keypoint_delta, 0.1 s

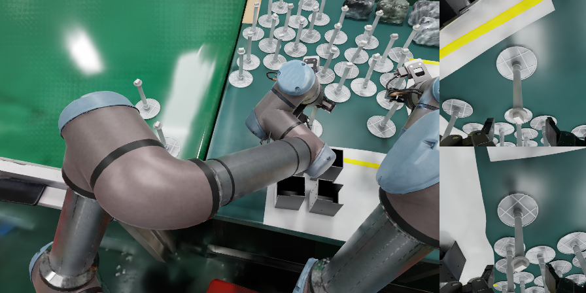R 536 735 610, 21 79 58, -94 0 34, 65. L 270 733 615, 41 79 45, -73 0 68, 65. Camera 880, -3 85 53, 100 4 0

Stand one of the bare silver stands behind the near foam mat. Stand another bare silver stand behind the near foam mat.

R499498499504500499496500502 L499497499497500503503500497
